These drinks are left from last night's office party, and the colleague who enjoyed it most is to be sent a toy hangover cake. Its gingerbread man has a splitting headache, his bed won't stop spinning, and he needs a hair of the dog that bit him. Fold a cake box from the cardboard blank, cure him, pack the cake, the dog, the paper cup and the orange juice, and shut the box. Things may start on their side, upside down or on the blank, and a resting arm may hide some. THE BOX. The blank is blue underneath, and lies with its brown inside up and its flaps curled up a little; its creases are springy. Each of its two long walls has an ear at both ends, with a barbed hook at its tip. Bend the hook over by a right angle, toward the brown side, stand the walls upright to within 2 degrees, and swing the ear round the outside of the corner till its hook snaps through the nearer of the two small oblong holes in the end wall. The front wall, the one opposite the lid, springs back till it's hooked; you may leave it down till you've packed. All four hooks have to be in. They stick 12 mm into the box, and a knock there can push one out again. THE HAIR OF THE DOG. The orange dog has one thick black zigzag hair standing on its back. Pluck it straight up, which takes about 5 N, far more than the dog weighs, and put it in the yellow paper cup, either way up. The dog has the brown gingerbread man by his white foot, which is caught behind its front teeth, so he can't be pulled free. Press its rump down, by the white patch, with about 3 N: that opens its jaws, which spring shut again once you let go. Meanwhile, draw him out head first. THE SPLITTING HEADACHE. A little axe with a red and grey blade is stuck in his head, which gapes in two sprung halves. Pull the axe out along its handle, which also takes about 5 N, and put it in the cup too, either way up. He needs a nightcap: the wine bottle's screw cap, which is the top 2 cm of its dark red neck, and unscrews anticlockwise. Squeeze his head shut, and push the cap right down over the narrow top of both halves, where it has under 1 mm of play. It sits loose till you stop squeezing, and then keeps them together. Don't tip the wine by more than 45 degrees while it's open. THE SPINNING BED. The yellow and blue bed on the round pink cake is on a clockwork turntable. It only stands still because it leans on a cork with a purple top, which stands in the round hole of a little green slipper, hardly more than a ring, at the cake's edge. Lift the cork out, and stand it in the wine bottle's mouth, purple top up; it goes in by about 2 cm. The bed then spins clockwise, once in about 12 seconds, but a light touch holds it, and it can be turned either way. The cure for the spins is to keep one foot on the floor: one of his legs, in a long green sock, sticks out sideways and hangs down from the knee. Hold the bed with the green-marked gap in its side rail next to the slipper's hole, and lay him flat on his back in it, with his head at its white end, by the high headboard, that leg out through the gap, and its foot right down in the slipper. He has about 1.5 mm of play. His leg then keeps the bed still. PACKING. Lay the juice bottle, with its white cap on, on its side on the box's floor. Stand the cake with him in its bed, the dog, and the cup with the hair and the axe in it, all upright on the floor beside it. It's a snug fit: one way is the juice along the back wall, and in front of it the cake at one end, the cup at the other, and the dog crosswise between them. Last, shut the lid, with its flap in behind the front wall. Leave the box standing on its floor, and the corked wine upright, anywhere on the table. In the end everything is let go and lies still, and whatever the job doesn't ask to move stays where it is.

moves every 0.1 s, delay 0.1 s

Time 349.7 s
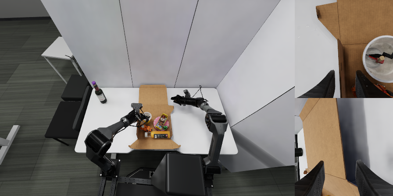C557 R546733401427550547553584492038 L475724356502592539600501494025

R501500521507503504500 L503497502
R494504516505501502500 L502498502
R492506514504500501500 L502498502
R492506512503500500500 L502498502
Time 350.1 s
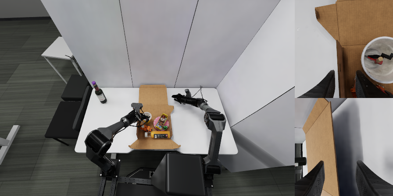C557 R548737407427544553549587494038 L475724357502592539600500494025

R491503510 L502498502
R492501510503500500500 L502498501
R493500510503501500500 L502498501
R495500510503501500500 L501498501
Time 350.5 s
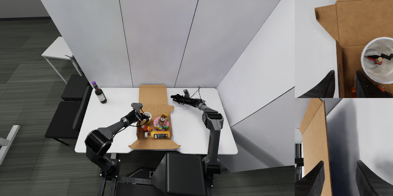C557 R546741409427543552548588494038 L476724357502592540600500494025

R494500509503501499500 L501498501
R495500509503501499500 L501498501
R496497508503500499500 L501498501
R497495507503500499500 L501498501
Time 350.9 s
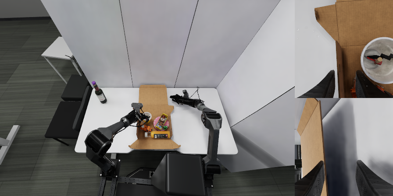C557 R545743410427543553547588494038 L476724357502592540600500494025

R498493506503500499500 L501498501
R498493505503500499500
R498493506503500499500
R498493506
R498493505
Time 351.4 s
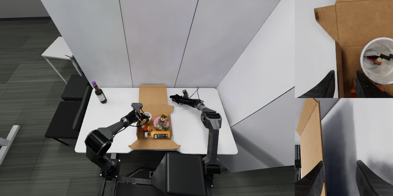C557 R545743410427543553547588495038 L476724357502592540600500494025

R498493505
R498493505
R498493505
R498493505
R498493505
R498494504
R498495503
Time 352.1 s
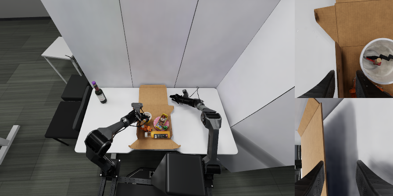C557 R545742411427542553548588496038 L476723357503592540600500494025

R500497502
R500497501
R501497501
R501498501
R500497501
R500497501
R501497501
R500497501
R500497501
R501497501
R500497501
R487497507500498500500 L495510499499497500500
R473497513500495500500 L490520497499493500500
R470497513500494500500 L489523496499492500500
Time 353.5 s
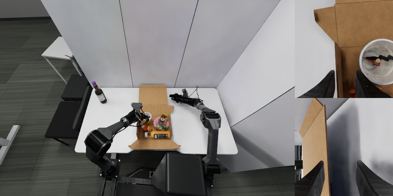C557 R543741413426541553547588497038 L476724357503591541600499495025

R470501506499495499500 L490530495498494501500
R473503501499497499500 L493533497498497502500
R475503499 L495526497
R477502499 L495518497
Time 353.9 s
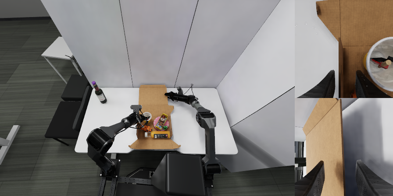C557 R533741416423541549547588500038 L475730357502591541600498499025

R486501500 L495511497
R494500501 L495509497
L495509496498499502475
R501500502 L494509496498499502475
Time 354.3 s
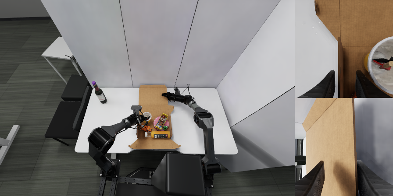C557 R527741415423542548548588501038 L475731357502591542600498500025

R502500502 L495509496497499502487
R502501502 L497509495
R502501501 L497508495
L497508496
L498515493
L498522491
R501488496505496497500 L499521491
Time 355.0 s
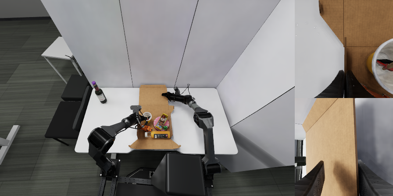C557 R528741415423542549548588500038 L474732358501591542600499500003

R500475491510490494500 L499520491
R499465485515485491500 L498520491496500501498
R498458480517482491500 L498520491496500501498
R497452476518480492500 L498520491496500501498
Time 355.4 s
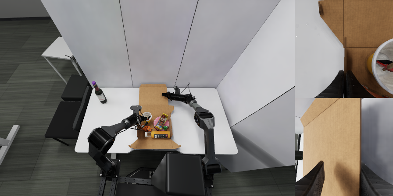C557 R528739414423543547553585508039 L474732358500590544600499500003

R497449473518479493500 L498520491496499501498
R497449470519480493500 L498520491496499501498
R497448468519480494500 L498520491495500501498
R496459476515486496500 L498520491495500501498
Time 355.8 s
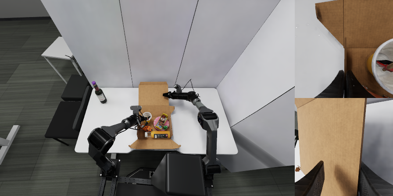C557 R529727406419545537557575534039 L474732358500590544600499501003

R496461473516487496500 L499520490495500501498
R495459468519488496500 L498520491495500501498
R495464472517489497500 L498520490495500501498
R495466468518489497500 L498520490495500501498
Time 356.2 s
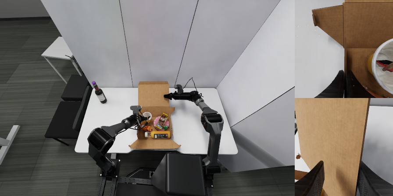C557 R529719399417545534556565551039 L474732358500590544600499501003

R494468463519489497500 L498520491495500501498
R494471467516491498500 L498520491495500501498
R493474465516490498500 L498520490495500501498
R493477464516490498500 L498520490495500501498
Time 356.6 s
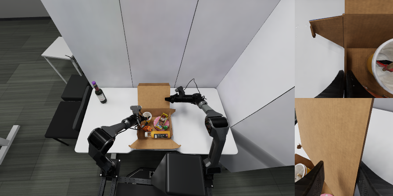C557 R530713390418545534555552565039 L474732358501590544600499501003

R492478467515490498500 L498520490495500501498
R491481468513490499500 L498520490495500501498
R490483470512491499500 L498520490495500501498
R490484471511491500500 L498520490495500501498
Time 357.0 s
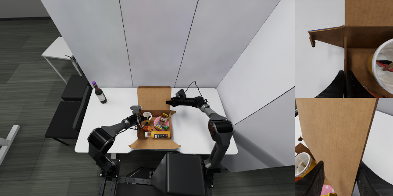C557 R531711382418546534553540575039 L474732358501590545600499500003

R489486476509492500500 L497520490495499501498
R489486478507492501500 L497520490495499501498
R488487479506493501500 L497520490495499501498
R488487479506493502500 L497520490495499501498
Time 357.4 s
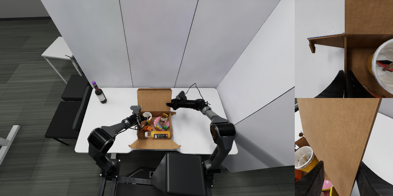C557 R531710378418546535552532579039 L474732358501590545600499500003

R488488479506493502500 L498520490495499501498
R488488479506492502500 L498520490495499501498
R488488478506492501500 L497520490495499501498
R488489480504492502500 L497520490495499501498
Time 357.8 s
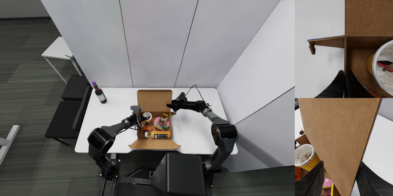C557 R532709375419545536551527581039 L474732358501589545600499500003

R487489482503493502500 L497520490494499501498
R486490483501493503500 L497520489494498501498
R486490484501493503500 L496520490495499502498
R486490484501493503500 L496520490495498502498
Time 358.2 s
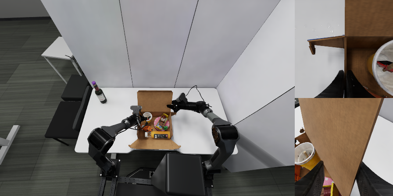C557 R532709375419546537551525582039 L474732358502589545600499499003

R486490484501493503500 L496520490494498501498
R486490484501493503500 L497520489494498501498
R486490484501493503500 L496520490494498501498
R486490484501493503500 L496520490495498502498
R487490486501493503500 L496520490495498502498
R487492488500494503500 L496520490494498501498
R489493489500495503500 L496520489494498501498
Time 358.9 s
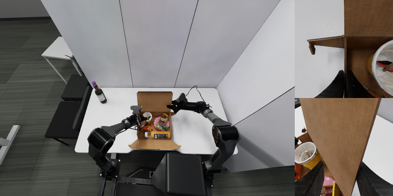C557 R532708373419545536550524583040 L474732358502589545600499499003

R490495491499495503500 L496520489494498501498
R490495491499495503500 L496520490494498502498
R490495491499496503500 L496520490494499502498
R490495491499496503500 L496520490494498501498
R491495506496498504500 L497514493494498502498
R492495521492501506500 L499508495494499502498
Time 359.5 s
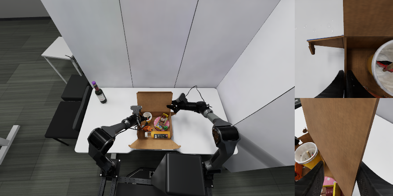C557 R531708373418545536550524583040 L474732358502589545600499499003

R493496523492501506500 L499507496495498501498
R500502518493503502500 L498508495495498501518
R507509514496504499500 L498508495496498501518
R510512512497505497500 L498508495496498501513
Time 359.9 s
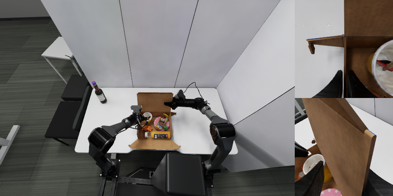C557 R526703376413540531544532584040 L475732358501590543600499500012

R511512512498505497500 L497507496497499502500
R511511512498505497500 L497507497497499502500
R511511512498505497500 L496507497497499502500
R511512512498505497500 L497507496497499502500
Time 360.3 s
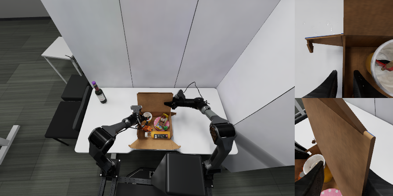C557 R526703376413540531544533583040 L475732358502591542600498500019

R526512513498505497500 L496498496497499502500
R541512514498505497500 L496488496497499502500
R552513514498504497500 L496481496498499502500
R554517510494507492500 L494471499
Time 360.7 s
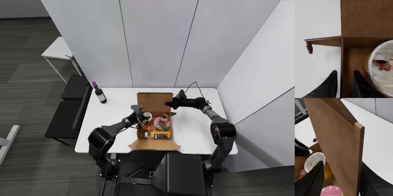C557 R530703376413539529543534584040 L475730358502591542600498500019

R550520504490509487500 L493466501499500501500
R536521500487511485493 L486477514500502499490
R526519498487511485493 L480491524500502497490
R520519500488512486500 L477502530501503497495
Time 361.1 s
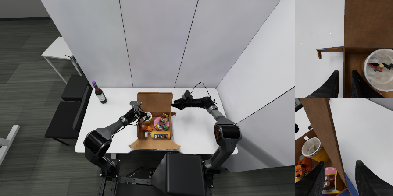C557 R540705373417550527548537579036 L473720361503590543600497499012

R517520502489513486495 L478506534502503495490
R517520503489514486500 L480510536503504495490
R518519504490515486500 L480511537503504495500
R520519505491517485495 L487509525502503496500
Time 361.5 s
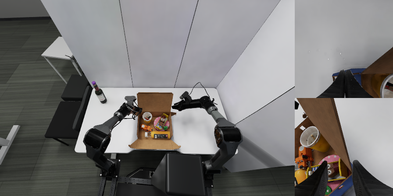C557 R540708369426562524557541571030 L466720372510589546600492496000

R522519506491520484500 L494507512
R524519508492522483493 L498505503
R524518510493524483495 L500505501
R525518514496525483493 L500505500
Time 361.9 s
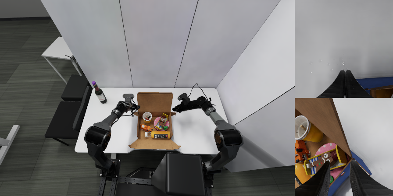C557 R542712365439576523571540558023 L464721377513587547599489493000

R525517517498526484495 L500505500
R523516521501527485492 L499506500
R522515523503527486494 L499506500
R518514526505527488493 L500506500
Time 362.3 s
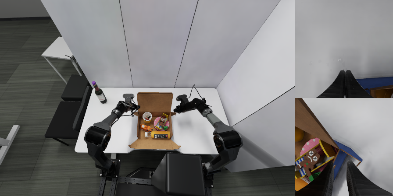C557 R545716365458587528587529539014 L464721377513587547599489493000

R516513527507525490495 L500506500
R513511526507520494500 L500506500
R510511524507516496493 L500506500
R508511523507514497493 L500506500
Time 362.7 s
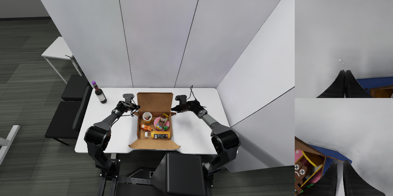C557 R547719368475590536596519520003 L464721377513587547599489493000

R506510522508513498500 L500504500
R505510522508512498500 L500503500
R505509522508511499500 L499503500
R505508521507509499500 L499503500
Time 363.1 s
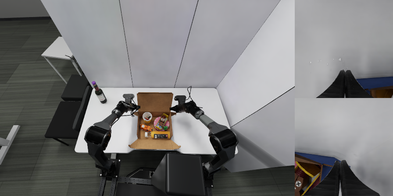C557 R546721370483589541598514510000 L464721377513587547599489493000

R505506519506507500500 L500503500
R505505517505504500500 L500503500
R505503516505503501500 L500503500
R505503516505502501500 L499503500
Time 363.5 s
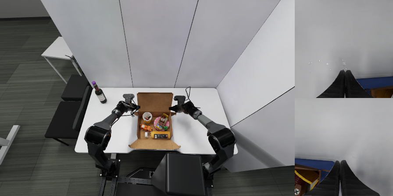C557 R546722371487589543599512506000 L464721377513588547599489493000

R505502516505502501500 L499503500
R505502516505502501500 L499503500
R505502516505503501500 L500503500
R505502515505503501500 L499503500
R505502515505502501500 L499503500
R505502515505502502500 L499502500
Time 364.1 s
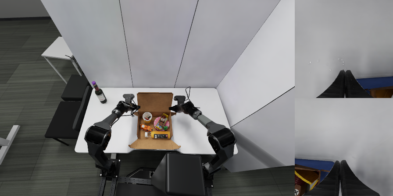C557 R546722371487589544599512505000 L464722377513588546599489493000

R505502515505502502500 L499502500
R505503515505502502500 L499503500
R505503515504502501500 L499502500
R505502515504502501500 L499502500
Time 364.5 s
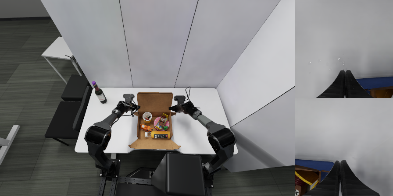C557 R546722371487589544599512506000 L464722377513588546599489493000

R505502515504502501500 L499502500
R506502515504502501500 L499502500
R506502515504502501500 L499502500
R504501513504502501500 L499502500
R504499513504502502500
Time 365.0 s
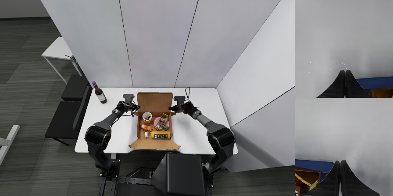C557 R546723371487589544599512506000 L464722377513588546599489493000

R504499513504502502500
R504499513504502501500
R504499512504502501500
R504499512504502501500
R504499512504502501500
R504499512504502501500
R504509517504502501500 L502511500
R504519522504502502500 L505522501
R503524517504502502500 L505527497
R504524511504503502500 L503527492499501501500
